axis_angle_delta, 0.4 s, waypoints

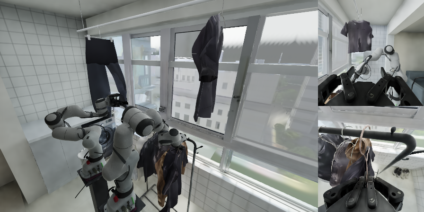R 563 -290 1270, 52 17 -84, 28 -96 -3, 6. L 289 157 1682, 3 -99 14, -100 -3 2, 88. Camera -332 -856 2101, 69 63 -35, 68 -73 1

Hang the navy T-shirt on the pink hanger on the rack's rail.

right position: 2.9 -0.3 1.2; rotation: -0.71 -0.67 -0.21 2.6; gripper: 0.0
left position: 0.0 0.0 0.0; gripper: 8.8
